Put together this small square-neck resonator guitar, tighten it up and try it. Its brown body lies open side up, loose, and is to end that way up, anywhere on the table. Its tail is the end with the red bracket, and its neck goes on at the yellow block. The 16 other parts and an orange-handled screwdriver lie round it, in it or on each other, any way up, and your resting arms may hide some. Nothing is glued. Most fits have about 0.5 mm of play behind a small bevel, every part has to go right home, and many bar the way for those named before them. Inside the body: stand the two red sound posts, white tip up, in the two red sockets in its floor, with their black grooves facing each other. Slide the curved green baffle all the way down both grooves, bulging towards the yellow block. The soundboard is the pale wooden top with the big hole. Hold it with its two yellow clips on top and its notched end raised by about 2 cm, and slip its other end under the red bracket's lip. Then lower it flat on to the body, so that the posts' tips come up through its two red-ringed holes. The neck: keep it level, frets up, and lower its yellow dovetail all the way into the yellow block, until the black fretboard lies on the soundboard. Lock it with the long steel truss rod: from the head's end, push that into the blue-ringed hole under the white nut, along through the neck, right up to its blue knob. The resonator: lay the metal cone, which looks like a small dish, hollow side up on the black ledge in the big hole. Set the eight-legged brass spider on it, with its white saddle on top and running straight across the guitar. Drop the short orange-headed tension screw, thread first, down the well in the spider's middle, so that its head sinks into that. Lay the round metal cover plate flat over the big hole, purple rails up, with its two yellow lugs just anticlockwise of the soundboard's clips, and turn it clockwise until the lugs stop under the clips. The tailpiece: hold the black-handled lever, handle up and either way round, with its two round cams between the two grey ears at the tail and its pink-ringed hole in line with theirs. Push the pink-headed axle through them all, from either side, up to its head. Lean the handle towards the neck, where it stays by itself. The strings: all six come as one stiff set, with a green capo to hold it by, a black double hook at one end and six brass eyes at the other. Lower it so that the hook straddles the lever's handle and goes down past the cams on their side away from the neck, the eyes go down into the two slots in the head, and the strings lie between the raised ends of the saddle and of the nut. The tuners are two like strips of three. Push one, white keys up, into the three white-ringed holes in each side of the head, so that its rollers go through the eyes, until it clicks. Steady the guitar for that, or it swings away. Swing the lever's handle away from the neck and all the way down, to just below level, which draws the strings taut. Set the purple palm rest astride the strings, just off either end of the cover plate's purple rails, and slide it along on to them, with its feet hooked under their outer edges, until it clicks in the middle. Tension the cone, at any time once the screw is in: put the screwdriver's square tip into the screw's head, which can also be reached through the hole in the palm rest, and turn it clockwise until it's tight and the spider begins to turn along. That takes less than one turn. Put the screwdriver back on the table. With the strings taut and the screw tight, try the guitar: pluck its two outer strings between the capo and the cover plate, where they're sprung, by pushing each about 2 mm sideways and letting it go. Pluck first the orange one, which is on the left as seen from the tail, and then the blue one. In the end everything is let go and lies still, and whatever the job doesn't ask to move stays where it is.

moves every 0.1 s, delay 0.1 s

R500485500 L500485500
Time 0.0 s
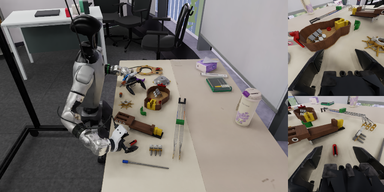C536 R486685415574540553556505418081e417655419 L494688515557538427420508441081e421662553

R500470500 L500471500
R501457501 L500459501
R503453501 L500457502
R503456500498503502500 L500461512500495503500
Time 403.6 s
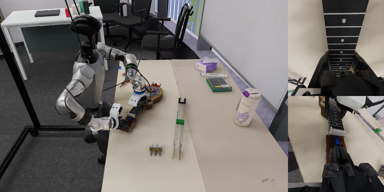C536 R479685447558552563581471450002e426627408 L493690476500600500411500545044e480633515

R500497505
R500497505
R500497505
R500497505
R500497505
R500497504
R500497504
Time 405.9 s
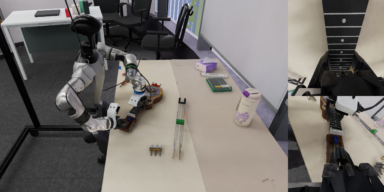C536 R476681444557551565582470451002e427622408 L493690476500600500411500545046e480633515

L500500500500500500512
hold
hold
hold
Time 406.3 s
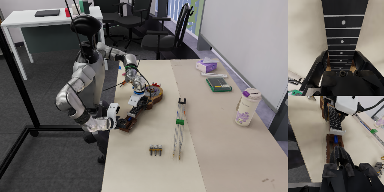C536 R476681444557551564582470451002e427622408 L493690476500600500411500545058e480632515

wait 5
R500497495501501499500 L500485501
R500494490501503499500 L500471501
R500491486501504498500 L498463507498499502500
R502489486501504497500 L494465512496498504500
R512487480501508495500 L494475524492496506500
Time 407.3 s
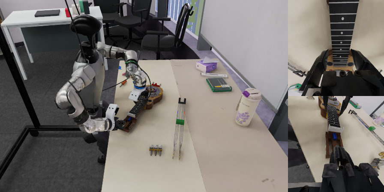C536 R475680440560551562580471447002e427620408 L494680479500600498410500543058e481628521

R520486475501513493500 L494483530488497507500
R519488477501512494500 L494491526489497506500
R520488476502514494500 L499494524486499503500
R521487473503516494500 L506496525484499500500
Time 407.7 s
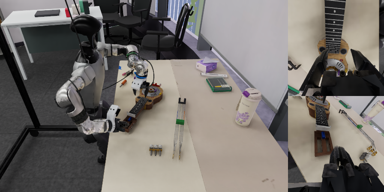C536 R481676433570546554570466437002e427619408 L493676490493599486407499538058e479627536

R518490477503514495500 L508496523486498499500
R517490479503513495500 L509496519487500496500
R517491480504513495500 L512497522488500494500
R516493478504514496500 L516498530489497493500
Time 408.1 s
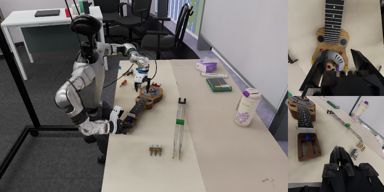C536 R488672425581539543557465426002e427620408 L498677501498596472405507531058e473630550

R517494480505513496500 L514497529491499492500
R518495482505513497500 L513498532494499491500
R519495483506513497500 L512499535495499491500
R512498488504509499500 L508498522496500493500
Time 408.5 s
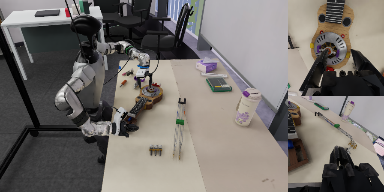C536 R495669419589533533543467416002e426622408 L502678514507593465406518528058e464630560

R514497489505510498500 L505497524499501494500
R519496490505510498500 L503497529501502493500
R525494488506512497500 L503499540503501492500
R517498491504509499500 L502499526501501494500
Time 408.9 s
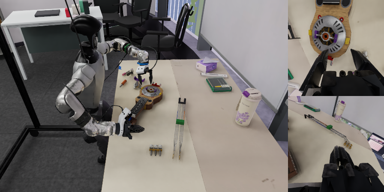C536 R502667416593527524532470410002e427625408 L503678525514593466407524528058e457627565

R518497493504510499500 L500498526503502494500
R524493494504511497500 L497498531504503495500
R531489494505512496500 L496499541507503494500
R521495495503509498500 L497499527504503496500
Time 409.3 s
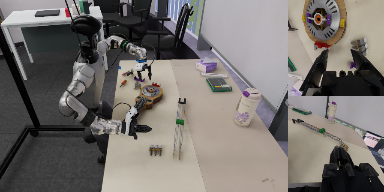C536 R510664414597522513519474405002e429628408 L502678536519594471410528532058e451624568

R521492495502509499500 L495500527505503497500
R525486495501511498500 L492501531507504498500
R532480495501513497500 L488501541509504498500
R522488497501509499500 L491502528506504499500
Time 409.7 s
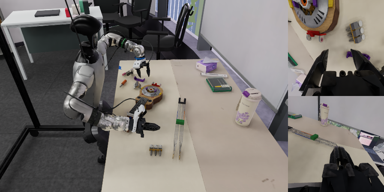C536 R519660412598519501506476403002e433631408 L499678547521595478412528539058e447621569

R519486496500509499500 L488503528506504501500
R521480495499511497500 L485504531507505502500
R526471496498513496500 L480505539509505503500
R517481497498509498500 L485504528507504503500
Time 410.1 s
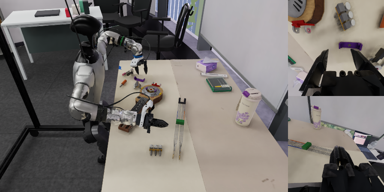C536 R527653410598517488492476403002e437632408 L495679558519597486415524547058e444619570

R508491498499504500500 L482504527506503505500
R502497499 L479505530506503506500
R503493501 L474505535507503507500
R503492501 L480504527505503505500
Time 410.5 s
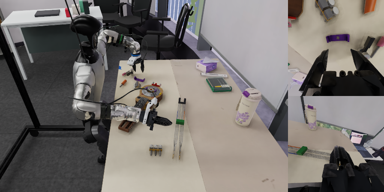C536 R528653410597518484489475404002e440633409 L489680567513599492417515553058e442617570

R503492501 L481504522504502505500
R502493501 L482504519503501505500
R502495500 L481503519504500506500
R501496500 L484502517503500505500
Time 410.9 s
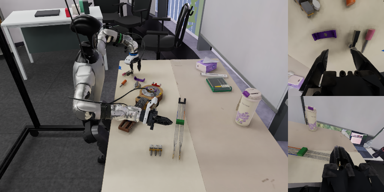C536 R529652410597517484489475404002e440633409 L484681573508600496418509557058e441616570

R501497500 L486502514502500504500
L488502512502499503500
L489502511502499503500
L490501510502499503500
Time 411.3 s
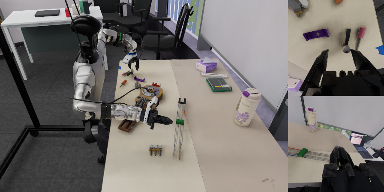C536 R529651410597517484489476404002e440633409 L481682576505600499419505558058e440616570

L490501510501499503500
L489502510501499503500
L491501508501498503500
L493501506
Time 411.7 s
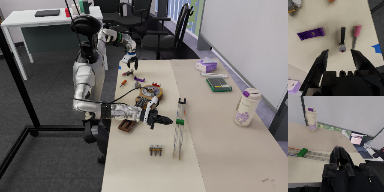C536 R529651410597517484489475404002e440633409 L479682579503600500420502559058e440616570

L495500504
L496500503
L496501503
L497501503
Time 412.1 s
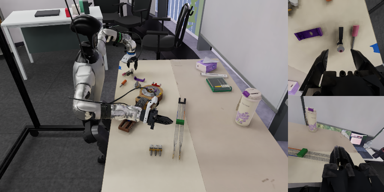C536 R529651410597517484489475404002e440633409 L478682579502600501419501559058e440616570

L497500502
L498500501
hold
hold
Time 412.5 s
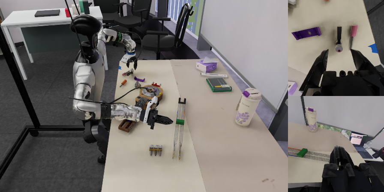C536 R529651410597517484489475404002e440633409 L477682580501600501419500558058e440616570

hold
L500500500500500500483
L500500500500500500483
L500500500500500500490
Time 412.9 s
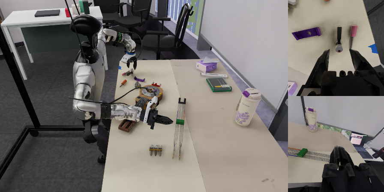C536 R529651410597517484489475404002e440633409 L477682580501600501418500558043e440616570

hold
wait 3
L501508500
L501515500501501500500
L501516501
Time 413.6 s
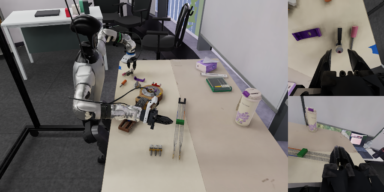C536 R529651410597517484489475404002e440633409 L478684579501600499419501558042e440617570

L500514503
L500512502
L500512502
L500510503
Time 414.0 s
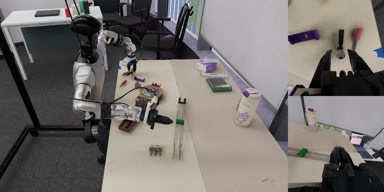C536 R529651410597517484489475404002e440633409 L477689579501600500419501559042e441619570

L500506503
L500506502
L500507502
L500509502
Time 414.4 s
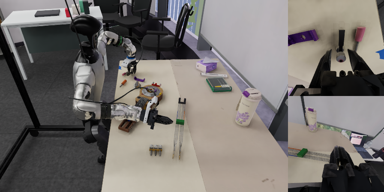C536 R529651410597517484489475404002e440633409 L478691579501600500419501559042e442620570

L500506503
L500504502
L500502502
L500501502
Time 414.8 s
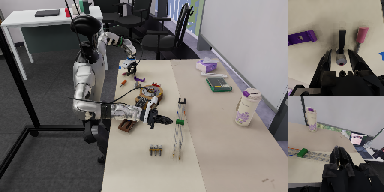C536 R529651410597517484489475404002e440633409 L478692579501600500419501558042e442621570

hold
hold
hold
hold
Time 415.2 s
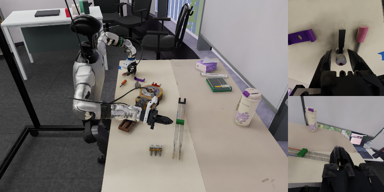C536 R529651410597517484489475404002e440633409 L478692580501600501419500558042e442621570

hold
hold
L500500499500500500466
L500500499500500500466
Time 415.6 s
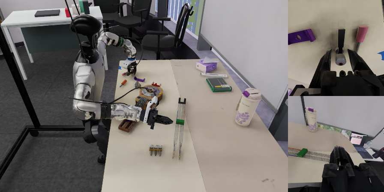C536 R529651410597517484489475404002e440633409 L477692580501600501419500558029e442621570

L501500499500500500479
L500500499500500500488
L500500500500500500488
L500500500500500500488
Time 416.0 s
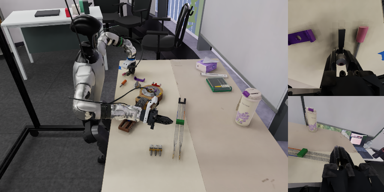C536 R529651410597517484489475404002e440633409 L477693580501600501419500559020e442621570

hold
hold
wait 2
R500494500493498497528 L506487494497500499490
R501487501486496495528 L511475488495500497490
